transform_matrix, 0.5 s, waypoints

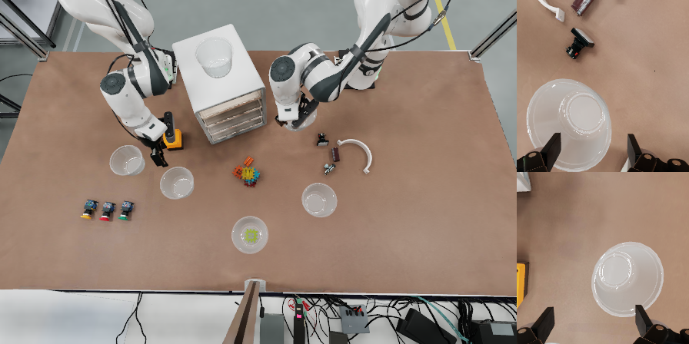R 498 -351 176, 23 6 -97, 93 27 24, 89. L 318 151 183, -17 18 -97, 70 -67 -25, 74. Camera 844 38 1050, -31 -2 -95, -1 100 -2
right matrix: -0.278 0.933 0.230 0.498 0.961 0.271 0.061 -0.351 -0.005 0.238 -0.971 0.176; gripper: 0.089
left matrix: 0.697 0.697 -0.167 0.318 0.717 -0.673 0.180 0.151 0.013 -0.245 -0.969 0.183; gripper: 0.074

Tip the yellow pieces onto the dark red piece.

left matrix: 0.694 0.711 -0.114 0.306 0.720 -0.685 0.113 0.222 0.002 -0.161 -0.987 0.200; gripper: 0.089
